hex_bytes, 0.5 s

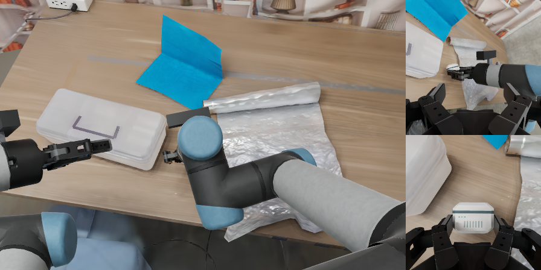R -28 803 410, -9 93 36, 97 0 23, 57. L -195 594 315, 74 50 45, 63 -75 -20, 85. Camera 873, 0 86 50, 100 0 0

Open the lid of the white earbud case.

7F7807801800800800CBE800800800800800800000
